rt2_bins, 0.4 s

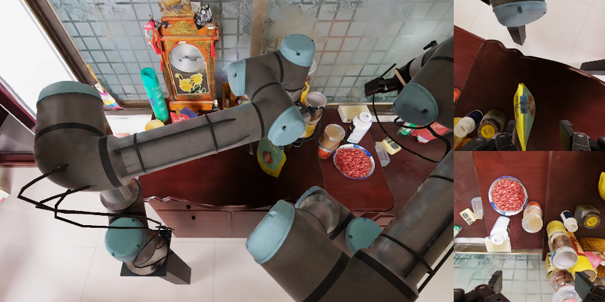R 368 -410 427, 49 -1 -87, 0 100 -1, 88. L 310 -112 322, 2 1 -100, -40 92 0, 56. Camera -181 29 983, 53 3 -84, 1 -100 -3

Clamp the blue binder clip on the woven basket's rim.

0 128 128 128 128 128 128 0 128 126 126 128 128 129 91
